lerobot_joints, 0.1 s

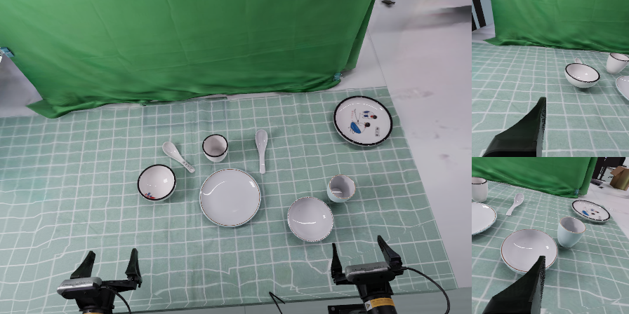R joints 0 2 0 -7 19 -8, 172 -292 138, 93 1 -36, 9 -98 19, 99. L joints -1 1 3 -6 16 1, 177 286 141, 96 -4 -28, -1 -100 9, 99. Camera 46 -15 936, 42 0 -91, -5 -100 -2
{"right_j1.pos": -0.1, "right_j2.pos": 1.6, "right_j3.pos": -0.2, "right_j4.pos": -6.7, "right_j5.pos": 19.0, "right_j6.pos": -8.2, "right_grip.pos": 100, "left_j1.pos": -1.3, "left_j2.pos": 0.9, "left_j3.pos": 3.1, "left_j4.pos": -6.1, "left_j5.pos": 15.8, "left_j6.pos": 1.4, "left_grip.pos": 100}

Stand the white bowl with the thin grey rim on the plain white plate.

{"right_j1.pos": 0.9, "right_j2.pos": 5.6, "right_j3.pos": -1.6, "right_j4.pos": -6.5, "right_j5.pos": 19.2, "right_j6.pos": -7.9, "right_grip.pos": 100, "left_j1.pos": -1.3, "left_j2.pos": 0.9, "left_j3.pos": 3.1, "left_j4.pos": -6.1, "left_j5.pos": 15.8, "left_j6.pos": 1.4, "left_grip.pos": 100}
